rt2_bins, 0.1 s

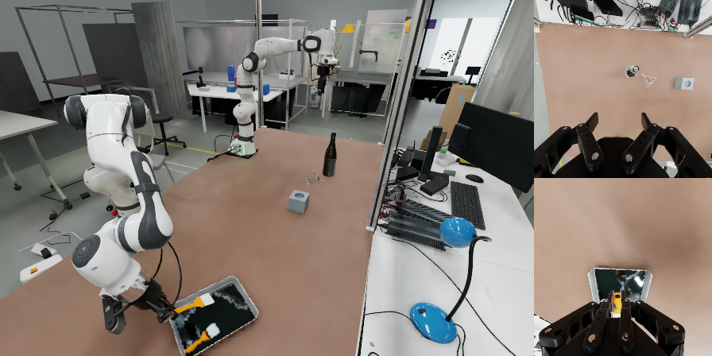R 474 -812 122, 20 30 -93, -87 49 -3, 19. L 546 518 509, 1 -4 -100, 6 -100 4, 87. Camera 929 -1121 858, -36 79 -50, 91 42 0

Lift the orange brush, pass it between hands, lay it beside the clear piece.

0 128 147 136 130 127 131 255 126 119 124 128 128 135 1
